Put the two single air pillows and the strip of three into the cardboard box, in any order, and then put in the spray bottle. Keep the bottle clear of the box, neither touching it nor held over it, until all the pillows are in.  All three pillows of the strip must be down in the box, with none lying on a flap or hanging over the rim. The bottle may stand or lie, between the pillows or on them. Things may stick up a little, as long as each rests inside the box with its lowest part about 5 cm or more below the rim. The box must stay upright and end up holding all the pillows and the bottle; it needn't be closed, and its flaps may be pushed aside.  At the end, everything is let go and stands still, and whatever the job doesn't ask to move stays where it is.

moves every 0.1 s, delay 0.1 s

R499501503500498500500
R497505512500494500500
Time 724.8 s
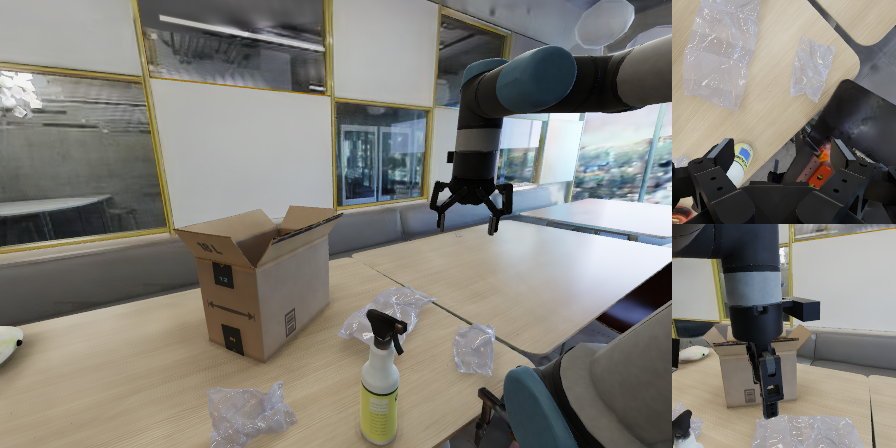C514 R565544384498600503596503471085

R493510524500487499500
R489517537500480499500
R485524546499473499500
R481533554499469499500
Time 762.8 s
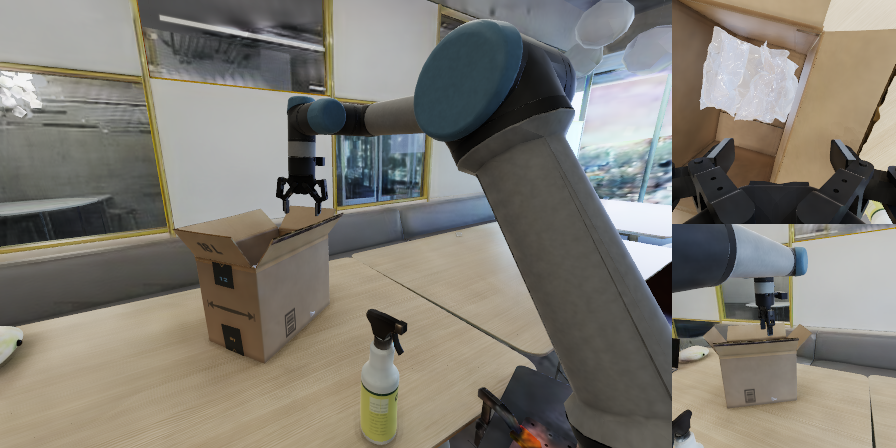C514 R473543438494600503598506481085

R506491494501497502500
R500497501
R501498501
R501498501
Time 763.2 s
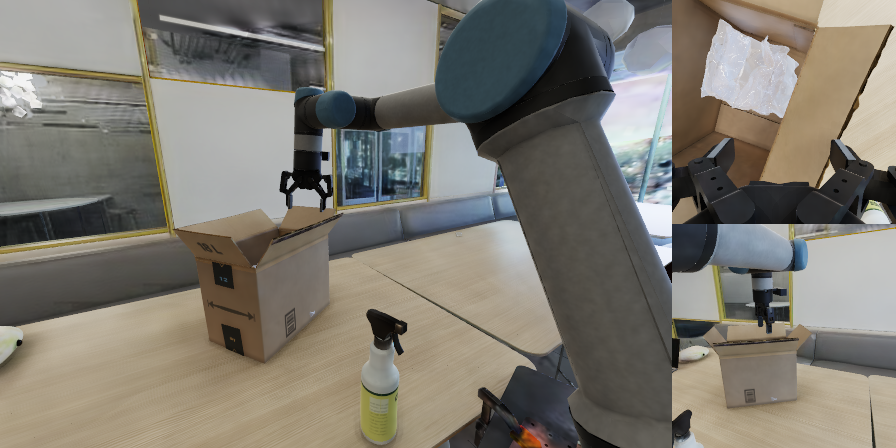C514 R475541435492600504599509486085

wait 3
R501499496500498500500
R504498485500494499500
R509497469501489499500
R514497452501483498500
R519499438501478498500
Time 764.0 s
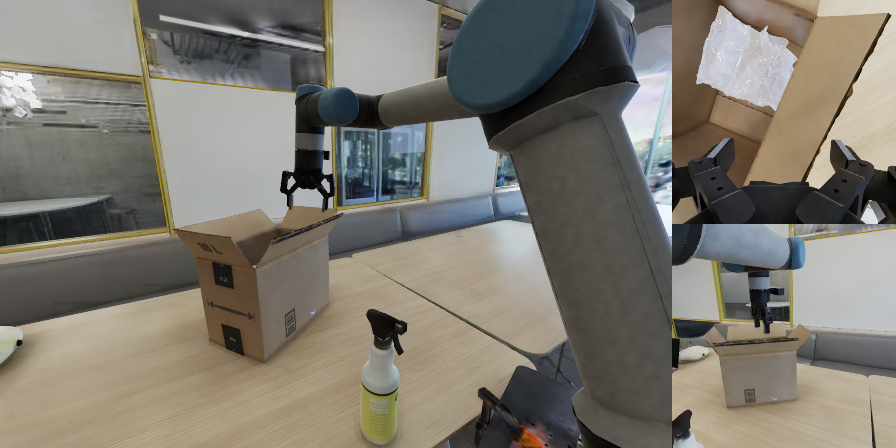C514 R478540429492600503600508494085

R524503426501473497500
R530508418501471497500
R536513412501469497500
R540519411500468497500
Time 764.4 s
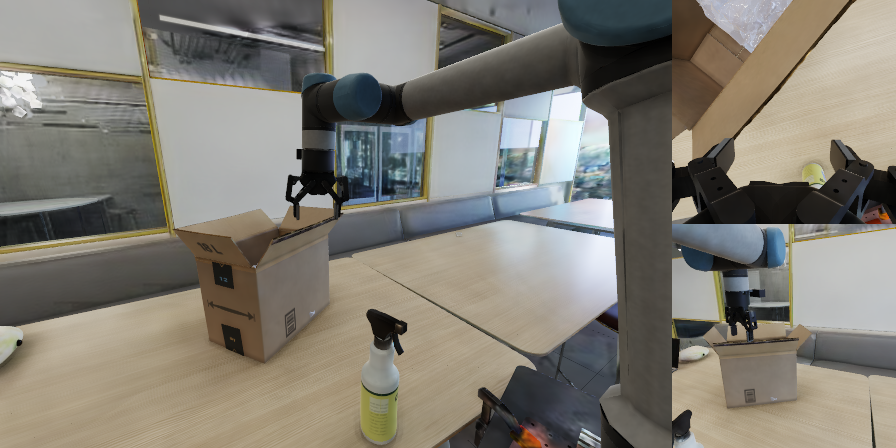C514 R489542399495600502595504532085

R543525411500468497500
R544529416500469497500
R543532423500471498500
R539532433500474498500
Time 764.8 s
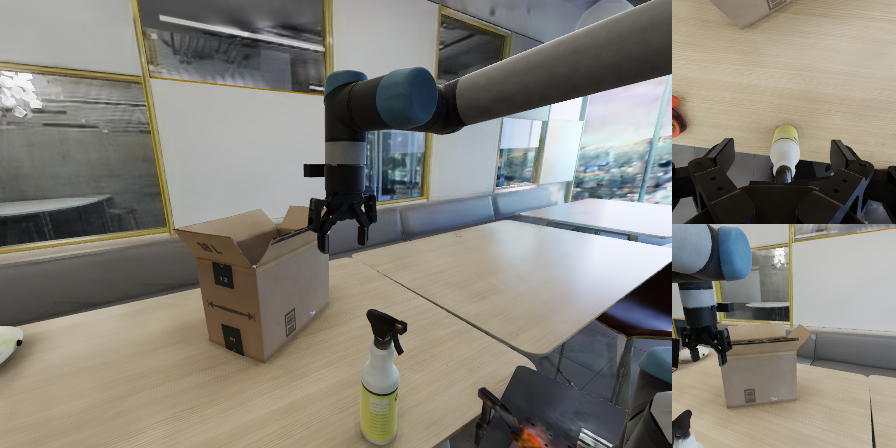C514 R504551372498600500579501562085

R534530444500478498500
R527524458500484498500
R517516475500490499500
R507508489500495500500
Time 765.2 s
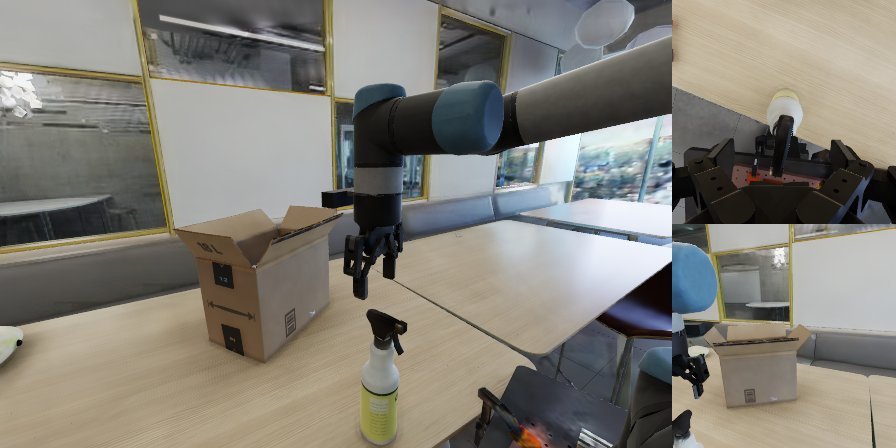C514 R516560353500600500560500580085

R502503497
hold
hold
hold
